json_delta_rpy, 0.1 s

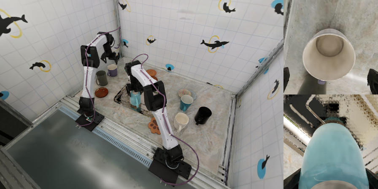R 256 88 104, 2 1 -100, 73 -68 0, 73. L 446 459 133, 10 3 -99, 33 -94 0, 96. Camera -249 -264 783, 58 34 -74, 51 -86 0

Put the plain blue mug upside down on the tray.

{"right": {"position": {"x": -0.6, "y": 0.7, "z": -0.3}, "grip": 0.62}, "left": {"position": {"x": -0.1, "y": 0.3, "z": -0.5}}}
